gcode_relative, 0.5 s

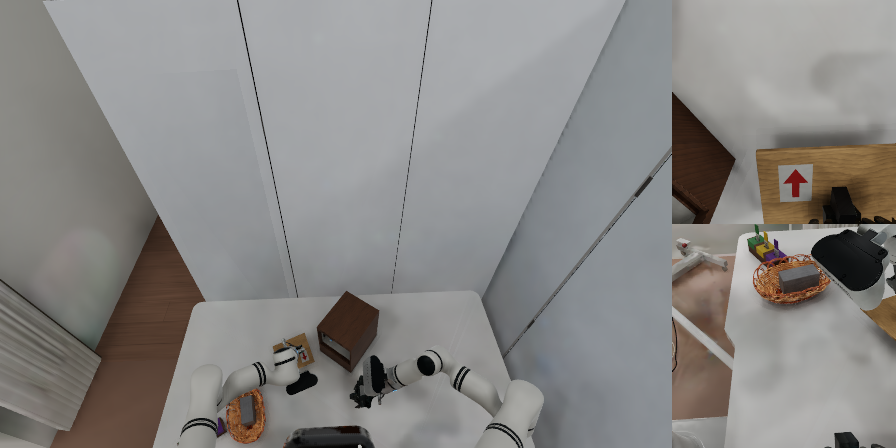R 295 -69 132, 1 62 -79, 100 -2 0, 0. L 477 140 62, 48 8 -88, -33 94 -10, 12. Camera -48 -35 1271, 69 -1 -72, -4 -100 -3

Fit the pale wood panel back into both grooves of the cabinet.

T2 G91 G1 X-62.4 Y-43.8 Z37.0 A-35.7 B7.5 C33.1 S0.0
